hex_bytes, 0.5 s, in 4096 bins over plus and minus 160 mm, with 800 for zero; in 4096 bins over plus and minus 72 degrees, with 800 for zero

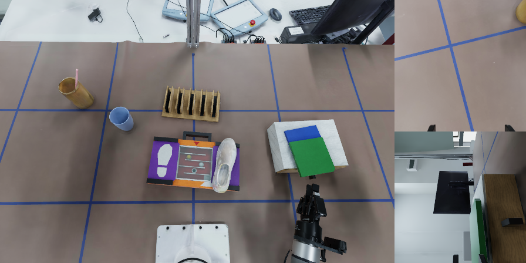R 407 689 53, 31 1 95, 0 100 -1, 29. L -804 580 232, 4 100 8, 97 -2 -24, 88. Camera 820, 2 94 35, 100 -2 0

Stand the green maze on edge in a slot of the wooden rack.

8018B88C5800800800A8E800800800800800800000
